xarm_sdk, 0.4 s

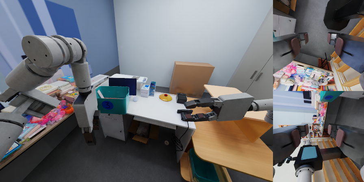R 428 -278 424, 7 98 -20, -2 -20 -98, 83. L 360 240 303, -1 9 -100, -99 -14 0, 83. Base. Head 0 30. Camera 52 -1 775, 86 1 -50, 1 -100 0
right.set_servo_cartesian([427.7, -278.0, 423.7, -101.7, 0.2, -3.9])
right.set_gripper_position(701)
left.set_servo_cartesian([360.4, 239.6, 303.4, 179.9, 5.3, -81.9])
left.set_gripper_position(692)
base.move(0.0, 0.0, 0.0)
head.move(0.0, 30.0)

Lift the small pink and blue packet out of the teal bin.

right.set_servo_cartesian([427.6, -277.9, 424.0, -101.7, 0.3, -3.9])
left.set_servo_cartesian([360.2, 239.7, 303.6, 179.9, 5.4, -81.9])
left.set_gripper_position(686)
base.move(18.3, 9.0, -0.4)
